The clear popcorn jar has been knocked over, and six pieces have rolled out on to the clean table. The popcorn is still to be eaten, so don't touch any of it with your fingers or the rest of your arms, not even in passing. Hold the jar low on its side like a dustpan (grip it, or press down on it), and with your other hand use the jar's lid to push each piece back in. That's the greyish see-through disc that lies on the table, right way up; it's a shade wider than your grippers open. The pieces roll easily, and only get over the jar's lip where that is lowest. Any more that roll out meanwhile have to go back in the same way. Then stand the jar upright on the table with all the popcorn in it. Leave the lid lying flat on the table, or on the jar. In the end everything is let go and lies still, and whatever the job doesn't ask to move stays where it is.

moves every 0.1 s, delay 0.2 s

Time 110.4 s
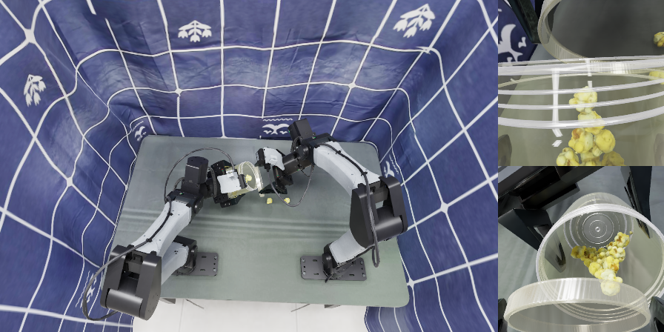C558 R511698361420559488486502599094 L495707367568550553533544416094

R516501500500498511490 L487508532510483501490
R515502501501499510490 L486508532510482501490
R515503501503501509490 L486508531510482500490
R517504500502502508490 L485508531510482500490
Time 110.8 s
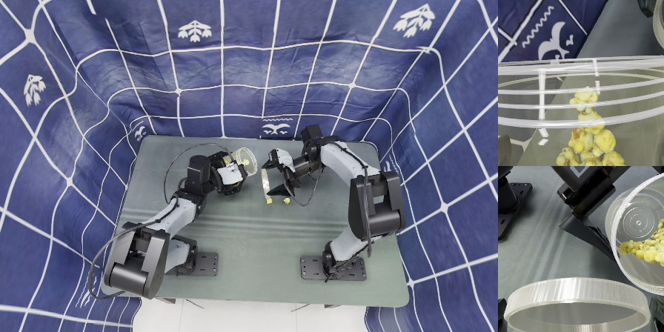C558 R516699360414548485485505599094 L494706380560538571545556431094

R519503498502504507490 L485507522508483499490
R521502499504505507490 L486505513505485499490
R521502499505507507490 L489502499502491500490
R520500500507507507490 L492499490500497501490
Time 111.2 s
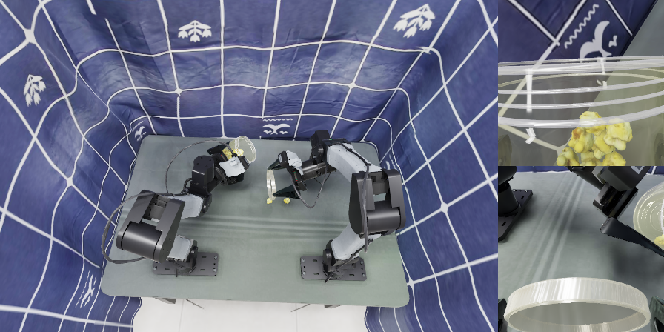C558 R521701360410542487488503599094 L492705390550525583555565447094

R519499498507508506490 L496494485497503503490
R518498498507508506490 L500486485496507504490
R515498498506507505490 L504484485495511505490
R513499499505507504490 L507479487496514505490
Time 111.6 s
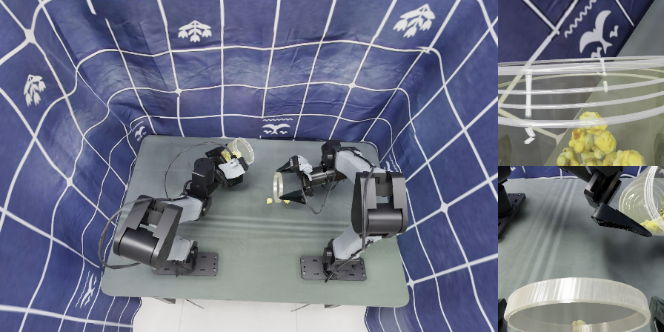C558 R527703359407536495496502600094 L491707386548531582555563445094

R511498499505506503490 L508479487496515506490
R510498498504506503490 L509481486495515506490
R509498499504505502490 L511482486495515506490
R508498499504505502490 L512482486495516506490
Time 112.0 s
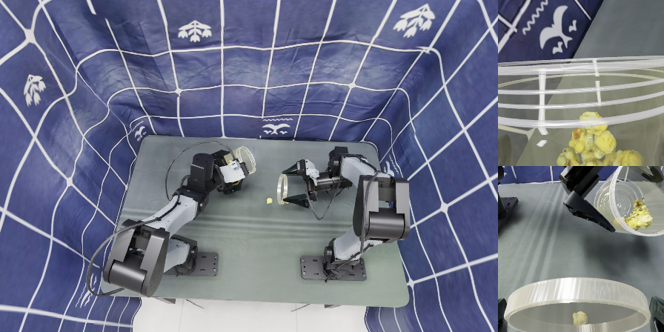C558 R530704358405532502502501600094 L493708379555547569542555428094

R507498500504504502490 L512488486493515507490
R507497500504504502490 L512493487492515508490
R506498500504504502490 L513490489492515508490
R506498500504504502490 L513486490492514508490
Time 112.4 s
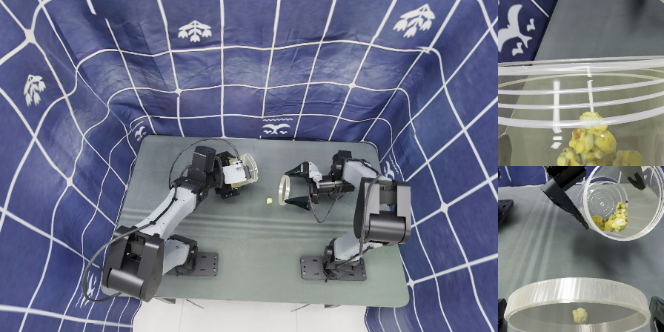C558 R532705357405530506506500600094 L495708372559562551527545415094

R505497500503504501490 L513481493493513508490
R505498500503503501490 L513481494494512508490
R505498500502503502490 L512483494493511509490
R505499500502503502490 L511485494493510509490
